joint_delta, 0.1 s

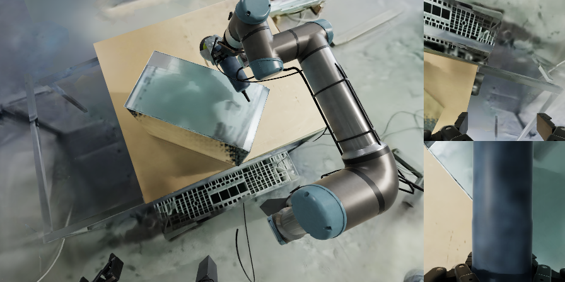R joints 73 -78 69 -101 -87 -7, 675 -367 428, 34 -6 -94, 17 99 0, 66. L joints 72 -126 111 -103 -82 -15, 379 357 424, 48 -1 -88, 2 100 0, 88. Camera 306 7 1075, 22 -19 -96, -65 -76 0

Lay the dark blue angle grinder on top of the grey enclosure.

R598557440501488534459
